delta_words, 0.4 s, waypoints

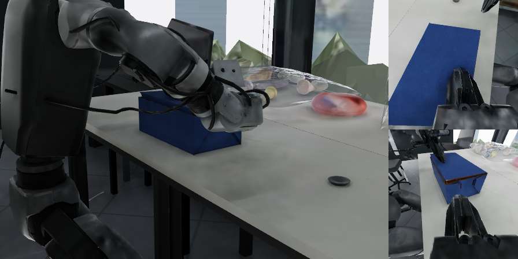R 39 228 910, -22 27 94, 97 0 23, 0. L -39 225 1062, 58 66 -48, -65 1 -76, 0. Camera 326, 0 27 96, 100 0 0

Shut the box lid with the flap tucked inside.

L left 11 down 18 away 3 tipaway 1 tipleft 4
